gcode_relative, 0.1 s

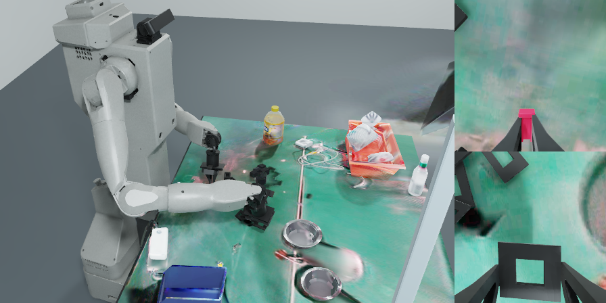R 606 -169 74, 5 35 -94, 99 -16 -1, 55. L 321 31 45, 6 -29 -96, -98 -18 -1, 9. Camera 905 -1469 1324, -27 78 -56, 95 32 0

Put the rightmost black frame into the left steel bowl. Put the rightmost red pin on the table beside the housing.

T1 G91 G1 X25.7 Y3.2 Z-0.1 A0.2 B0.1 C-1.6 S46.9
T2 G91 G1 X-5.3 Y-2.6 Z-7.0 A-0.4 B0.5 C-0.3 S2.7
